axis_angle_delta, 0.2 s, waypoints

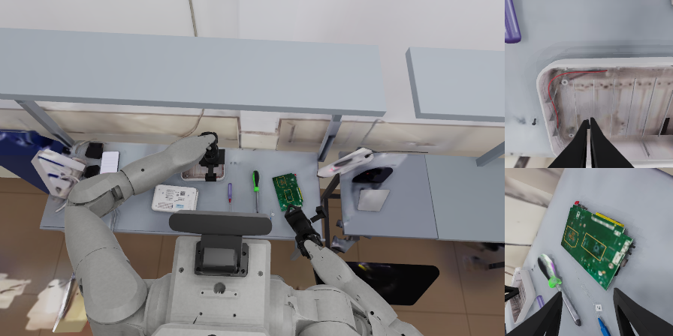R 377 -214 89, 76 20 -62, -45 -54 -71, 49. L 567 118 46, 0 -1 -100, -6 100 -1, 3. Camera 13 -48 1372, 38 0 -92, 5 -100 2

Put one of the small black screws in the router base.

right position: 0.3 0.1 0.6; rotation: -0.67 -0.12 0.73 23.5; gripper: 5.0
left position: 0.1 0.7 -1.9; rotation: 0.90 -0.43 -0.01 0.4; gripper: 0.0
